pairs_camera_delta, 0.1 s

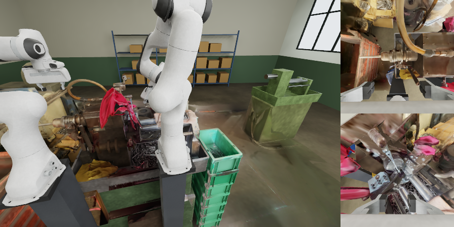R -167 -84 988, -51 80 33, 31 -18 93, 34. L -666 -143 798, 0 88 47, 98 -11 19, 78. Camera 570, 0 -88 -47

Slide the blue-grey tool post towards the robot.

R: position x=-24 y=+25 z=+20 rotation rx=+2.9 ry=-14.2 rz=+1.4 grip=-10
